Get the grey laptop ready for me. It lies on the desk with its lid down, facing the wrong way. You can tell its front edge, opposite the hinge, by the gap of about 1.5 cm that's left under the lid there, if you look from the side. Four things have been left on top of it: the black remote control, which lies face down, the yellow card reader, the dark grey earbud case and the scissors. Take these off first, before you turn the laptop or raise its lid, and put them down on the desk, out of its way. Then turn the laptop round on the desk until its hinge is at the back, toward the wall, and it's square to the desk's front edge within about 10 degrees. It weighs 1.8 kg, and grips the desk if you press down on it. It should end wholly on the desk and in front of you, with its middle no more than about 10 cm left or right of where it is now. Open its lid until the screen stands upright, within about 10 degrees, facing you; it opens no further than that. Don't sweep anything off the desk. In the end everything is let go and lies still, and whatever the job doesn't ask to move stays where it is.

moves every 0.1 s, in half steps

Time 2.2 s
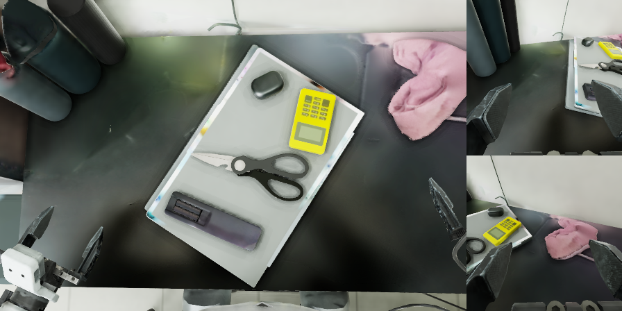C580 R571671275463528588593504538083e563677203 L432676256537528589593491464083e446682192

R482492509493494486500 L505490504497504503500
R463484516486488470500 L511480509495508509500
R432478529480474449500 L524478518488520521500
R412484536476466435500 L535482521483530530500e435452493
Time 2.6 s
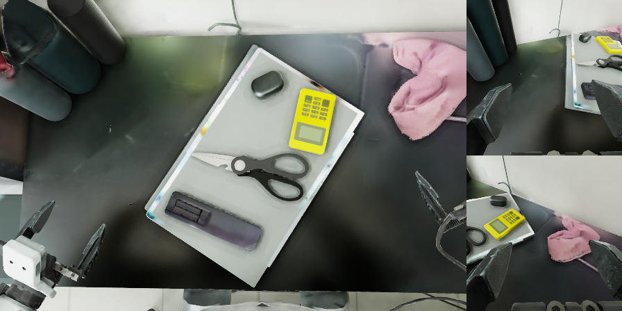C580 R563667279461543581587488548083e570671208 L434673258541536584590497457083e441679193

R403496542477456431500 L545492524479538537500e429440495
R404508540478454432500 L552500525478542536500
R412522536481450438500 L556504526482544534495
R419530534482446441500 L556510520480544533495
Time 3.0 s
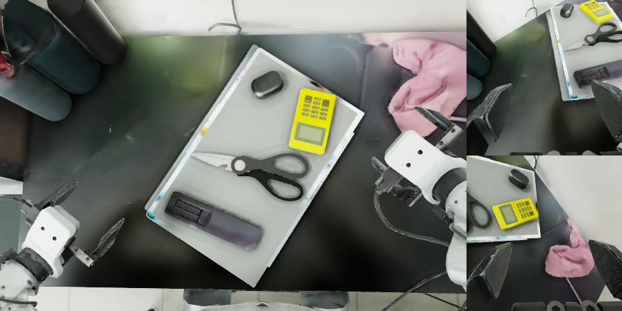C580 R544665287462567564555461574083e578655225 L443673261550557565575510434080e429668195

R429540532484442445500 L556514518482544534495e448438537
R438544531487440447500 L555514515483546533500e453432544
R447550529490434450500 L559516507486550530500
R453548528493430450500 L560516506488550527500
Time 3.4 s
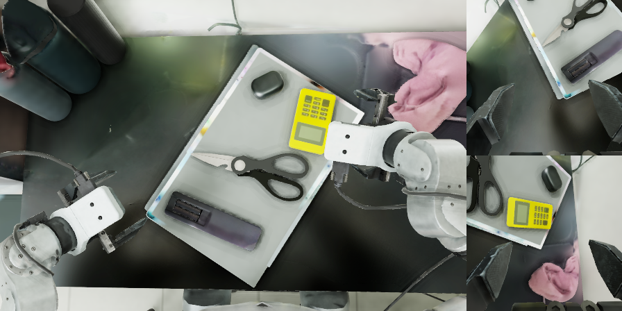C580 R532671291463581546513456589083e576645238 L451676263553572545552515416076e421658203

R461548528496428452500 L558520499488550524495
R465548526497426453500 L559524495489552522494
R475546526500424456500 L557526488490554518494
R478540526502422457500 L557528485492556516500
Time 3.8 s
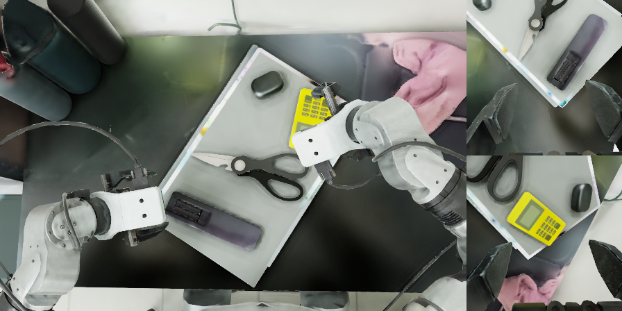C580 R523682295470593524454464581083e568644249 L463680262552583519513515402069e418648214

R485538524502420460500 L556532476490558512500
R489536522501420462500 L554536469490558509500e506460552
R495532519501420464500e443480544 L546544463489556504500e507504548
R499530517501422464500e437476541 L539550459487554503500
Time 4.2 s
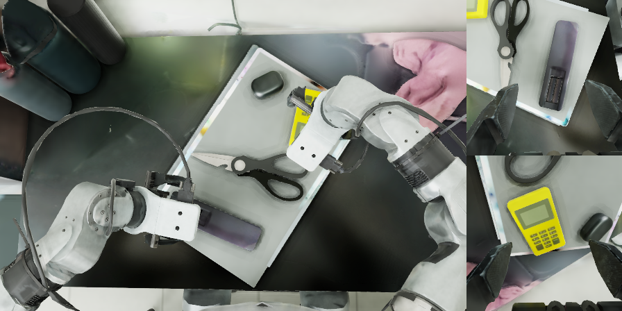C580 R520690297484598511414480547083e559644256 L473685256552586497476510403068e419643224

R503522513500434472500 L524548471492540504500
R502516510499448476500 L513538487498528506500
R505500509503472487500 L501522498501512506500
R501490511504488495500 L498506506
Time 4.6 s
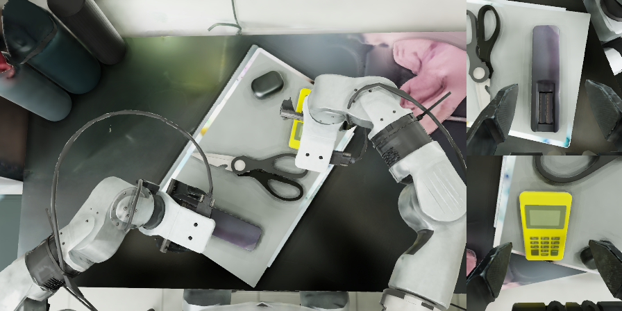C580 R521695296494600505402493520083e551643260 L476691253549586485461506408068e420650228

R500484513 L495496509
R497484513 L497494510
R493482512506500502500 L498494509
R491482514506500502500 L497494510
